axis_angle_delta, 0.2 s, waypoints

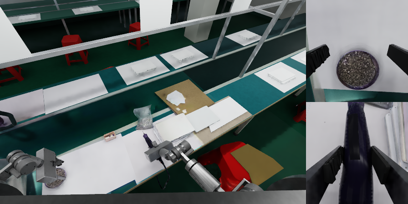R 487 -29 62, 54 29 -79, 48 -88 0, 40. L 343 518 76, 10 -21 -97, -90 -44 0, 96. Base. Camera 60 -2 1017, 66 -3 -75, -2 -100 2

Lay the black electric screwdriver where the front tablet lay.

right position: 0.0 0.0 0.2; gripper: 0.0
left gripper: 9.6
base: 0.0 0.0 0.0
